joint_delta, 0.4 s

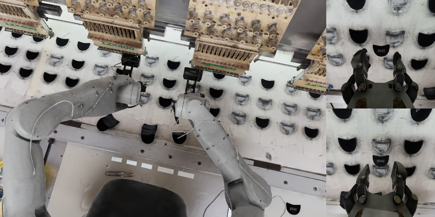R joints -29 -75 31 -74 -49 45 74, 555 -78 40, 43 1 -90, 4 -100 1, 64. L joints -15 -71 41 -75 -55 38 -16, 564 157 38, 43 4 -90, 6 -100 -2, 67. Camera 180 -44 1194, 26 6 -96, 21 -98 0

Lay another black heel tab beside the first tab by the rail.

R501498499502499500499501 L496497505500499499501501
